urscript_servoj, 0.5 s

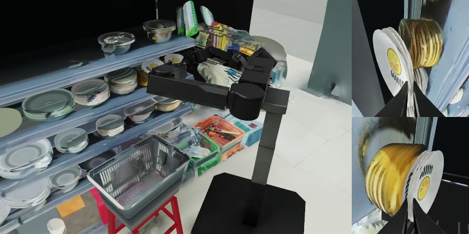R joints -38 56 25 -112 -14 41 74, 485 -364 83, 81 -28 -52, 49 -16 85, 7. L joints 94 -6 -106 93 23 7 -63, 530 -124 114, 88 -32 -36, -34 11 -93, 7. Camera -118 1235 844, 31 -77 -56, -93 -37 0
servoj([-0.6700, 0.9738, 0.4290, -1.9510, -0.2498, 0.7086, 1.2915]) # right
rq_move(237) # right
servoj([1.6493, -0.1000, -1.8512, 1.6302, 0.4046, 0.1300, -1.0918]) # left
rq_move(237) # left

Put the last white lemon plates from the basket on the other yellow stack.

rq_move(255) # right
servoj([1.6712, -0.0968, -1.8524, 1.6305, 0.3971, 0.1301, -1.0863]) # left
rq_move(255) # left
